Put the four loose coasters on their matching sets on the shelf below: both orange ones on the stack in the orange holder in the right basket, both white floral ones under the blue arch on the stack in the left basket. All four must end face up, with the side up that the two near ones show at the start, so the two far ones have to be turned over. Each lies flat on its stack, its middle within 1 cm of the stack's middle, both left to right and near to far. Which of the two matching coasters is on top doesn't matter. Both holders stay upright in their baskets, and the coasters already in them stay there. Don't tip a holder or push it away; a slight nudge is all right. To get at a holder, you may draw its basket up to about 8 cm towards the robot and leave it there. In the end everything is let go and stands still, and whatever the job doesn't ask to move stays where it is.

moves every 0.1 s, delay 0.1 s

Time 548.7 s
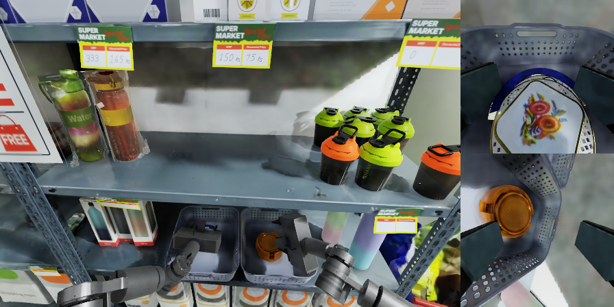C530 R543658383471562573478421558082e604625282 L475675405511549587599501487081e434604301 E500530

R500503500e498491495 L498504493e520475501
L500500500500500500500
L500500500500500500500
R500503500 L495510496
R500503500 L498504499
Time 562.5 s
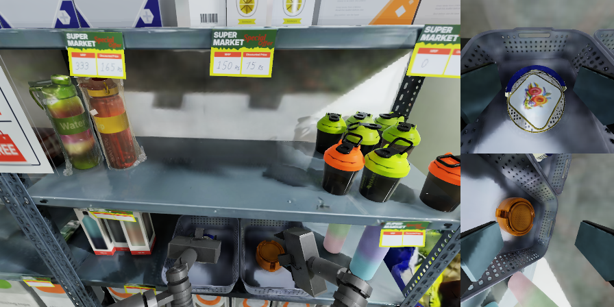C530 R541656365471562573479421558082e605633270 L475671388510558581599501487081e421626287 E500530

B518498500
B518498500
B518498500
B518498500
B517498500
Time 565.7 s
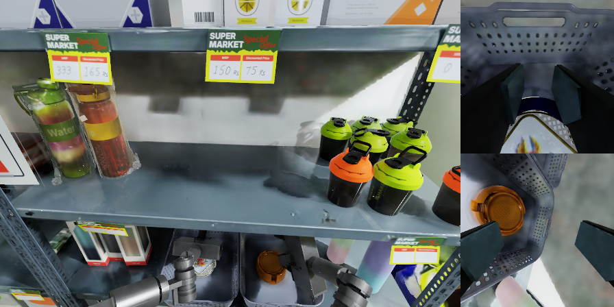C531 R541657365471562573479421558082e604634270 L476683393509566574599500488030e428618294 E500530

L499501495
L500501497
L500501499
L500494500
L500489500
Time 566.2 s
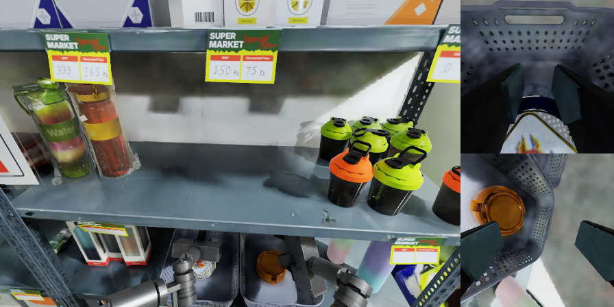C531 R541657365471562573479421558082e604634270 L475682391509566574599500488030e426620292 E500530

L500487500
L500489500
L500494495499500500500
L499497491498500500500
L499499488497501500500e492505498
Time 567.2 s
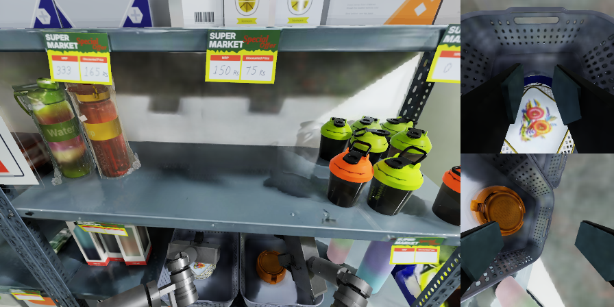C531 R541657365471562573479421558082e604634270 L474677383508571570599501487030e421625289 E500530

L499501486497501500500
L498501486497500500500
L499501492
L500501492499501500500
L499501488497501500500
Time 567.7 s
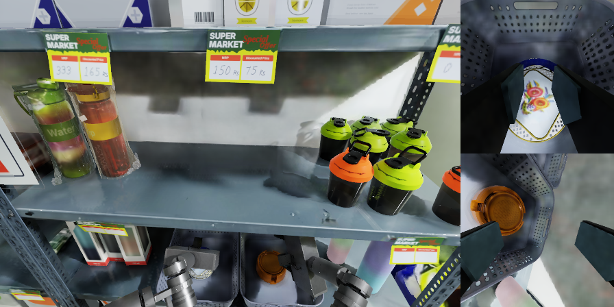C531 R541657365471562573479421558082e604634270 L473677376509574566599500486030e419627286 E500530

L498502486497500500500
L499501486497500501500
L499501486497501501500
L499500488e501507490
L499501489498500500500e502506490
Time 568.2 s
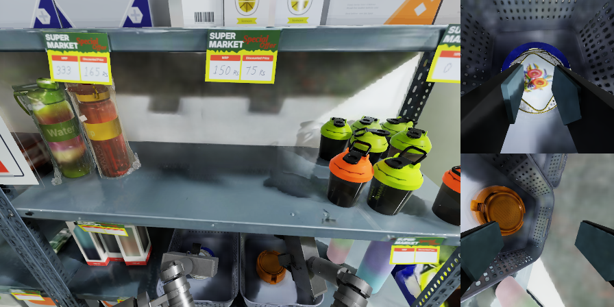C531 R541657365471562573479421558082e604634270 L473678369509578562599501485030e418629284 E500530

L499502489497500500500
L500501491
L499501493499500500500
L499502494
L500503494499501500500
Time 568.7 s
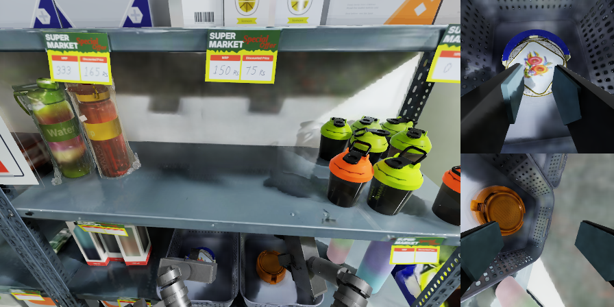C531 R541657365471562573479421558082e604634270 L472678364509579560599500485030e418632281 E500530

L499503494
L499502495
L500503495
L500503495
L499502496
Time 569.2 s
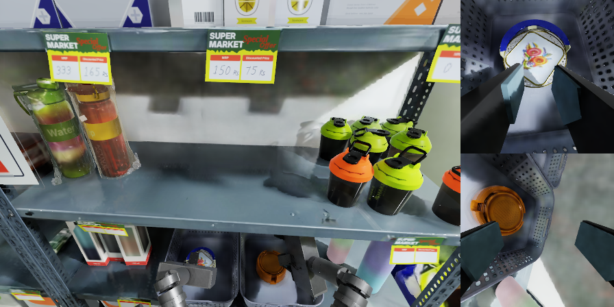C531 R541657365471562573479421558082e604634270 L472679361509580559599500484030e417633279 E500530

L500502496
L500501497499500500500e505502495
L499501497e505502495
L500501497
L500502497
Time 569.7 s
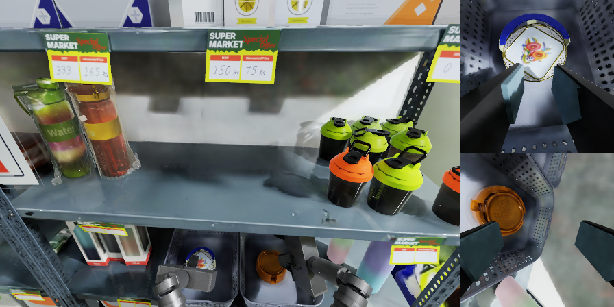C531 R541657365471562573479421558082e604634270 L472680359509581558599500484030e418634277 E500530

L500502498
L500502498
L500502497
L500502497
L500502498
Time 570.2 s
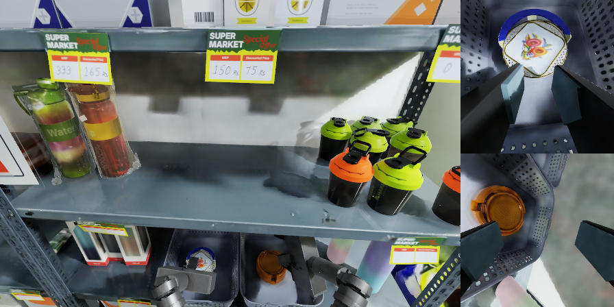C531 R541657365471562573479421558082e604634270 L472681358509581558599500484030e418634276 E500530

L499502498
L499502497
L500501498
hold
hold
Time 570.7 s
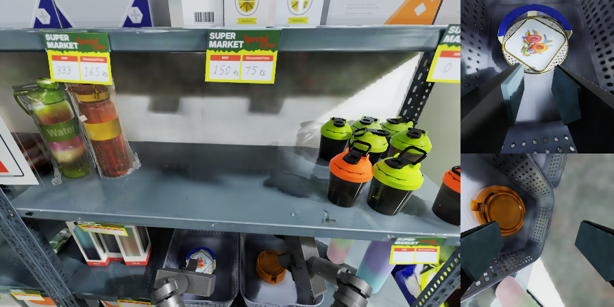C531 R541657365471562573479421558082e604634270 L471681357509581558599500484030e417635275 E500530

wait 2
L499503502
L498504504
L498504505
L498504505
L498503504
L498503504
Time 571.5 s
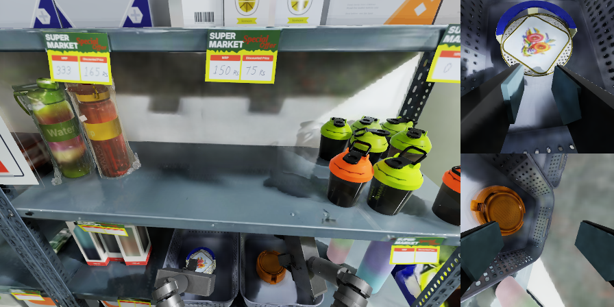C531 R541657365471562573479421558082e604634270 L471683359509581558599500484030e417635275 E500530

L499502503
L500500502
L500500503
L500500504
L501500503
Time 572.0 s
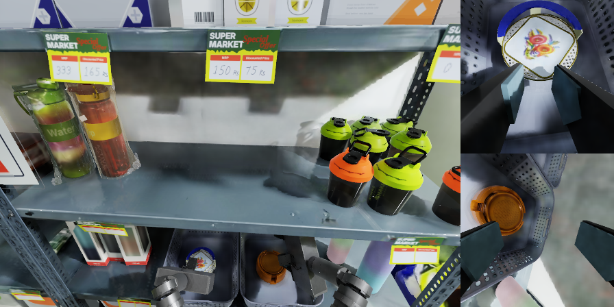C531 R541657365471562573479421558082e604634270 L470684360509581558599501484030e417634276 E500530

L501500502
L501501502
L502501503
L502500502
L501500501
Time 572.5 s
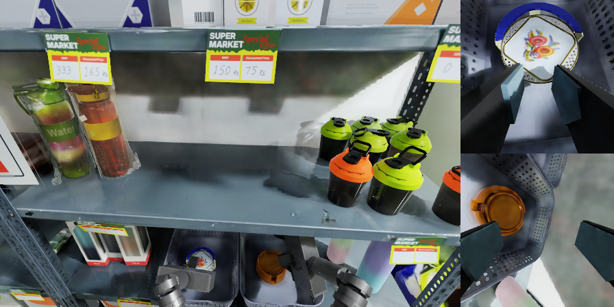C531 R541657365471562573479421558082e604634270 L471684362509581558599501484030e417633277 E500530

L501500502
L501500502
L501500502
L501500503
L500500503
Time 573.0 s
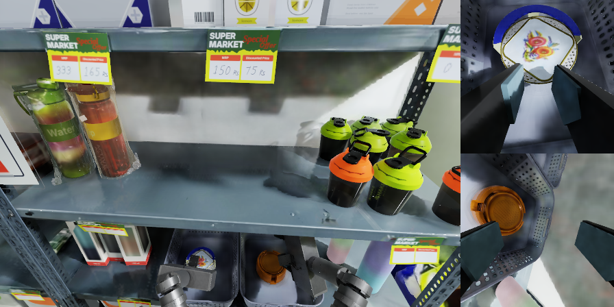C531 R541657365471562573479421558082e604634270 L471684363509581558599501484030e418633278 E500530

L500500502
hold
hold
hold
hold
L499497496500499500510
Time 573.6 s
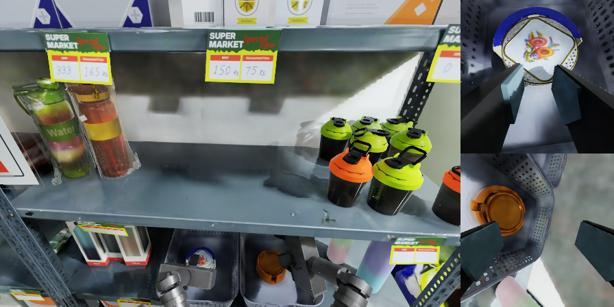C531 R541657365471562573479421558082e604634270 L471684363509581558599501484030e418633278 E500530

L499492492501499500510
L500490491
L500496494
L501495495502499500537
L500490493504498500537
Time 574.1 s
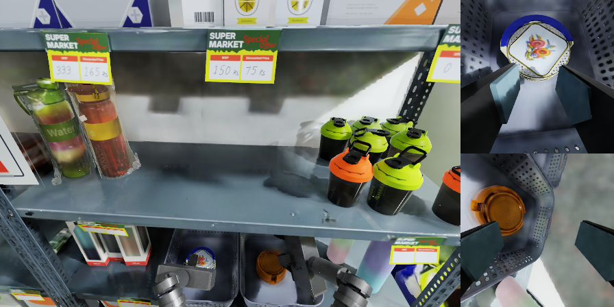C531 R541657365471562573479421558082e604634270 L471680361508580560599500486047e418634276 E500530

L500490491504498499521
L499490491503499499500
L500490492503499500500
L500489492503498500500
L500490491503498499500e505505485
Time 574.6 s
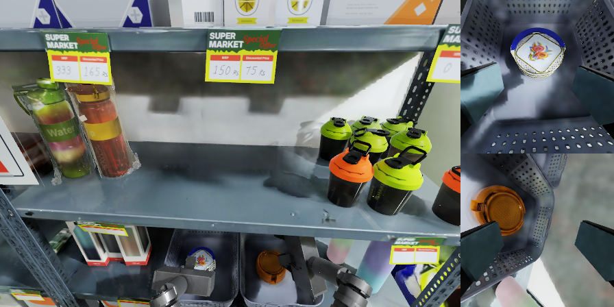C531 R541657365471562573479421558082e604634270 L471674356507575565599501489076e418636272 E500530

L500490492503499499500e506506484
L500495495
L500496496501499500505
L500494496502499500505
L500497497
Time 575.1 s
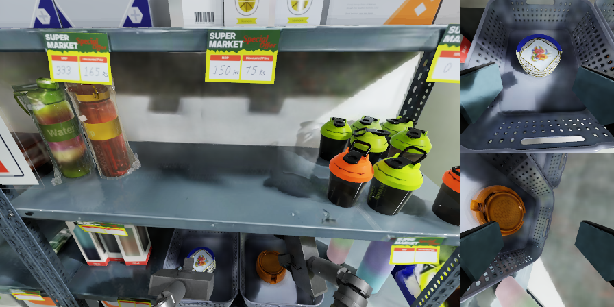C531 R541657365471562573479421558082e604634270 L470670353506572569600501491080e419638267 E500530

hold
hold
hold
hold
hold
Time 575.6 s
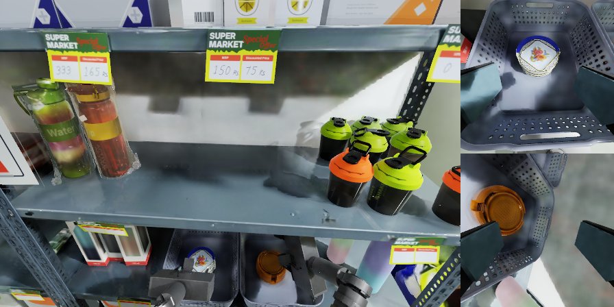C531 R541657365471562573479421558082e604634270 L471669353506572569600500491080e419638266 E500530

hold
hold
hold
hold
hold
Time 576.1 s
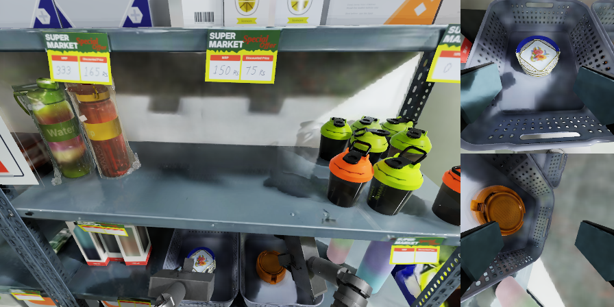C531 R541657365471562573479421558082e604634270 L471669353506572569600500491080e419638266 E500530

hold
hold
hold
hold
hold
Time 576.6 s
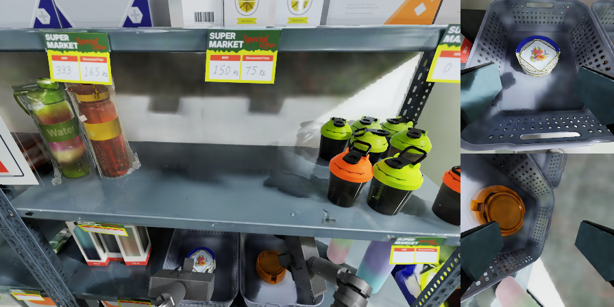C531 R541657365471562573479421558082e604634270 L471669353506572569600500491080e419638266 E500530

done
